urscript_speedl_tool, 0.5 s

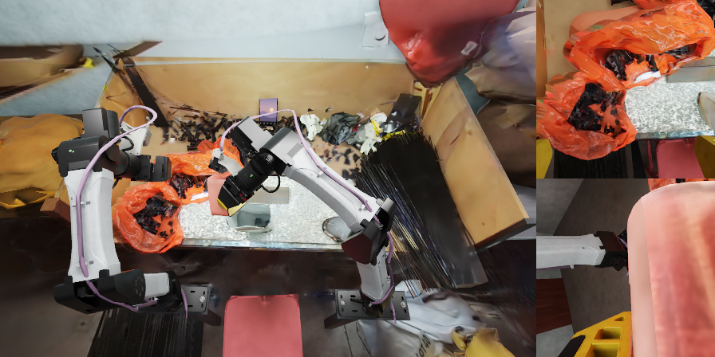R -118 630 311, -68 65 -33, 30 66 68, 2. L -327 621 406, 3 89 45, 100 -1 -5, 94. Camera 936, -1 85 52, 100 1 0

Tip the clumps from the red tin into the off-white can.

speedl(in_tool([0.001, 0.001, 0.000, 0.00, 0.01, 0.00]), a=5) # right
rq_move(255) # right
speedl(in_tool([0.000, 0.000, 0.000, 0.00, 0.00, 0.00]), a=5) # left
rq_move(0) # left
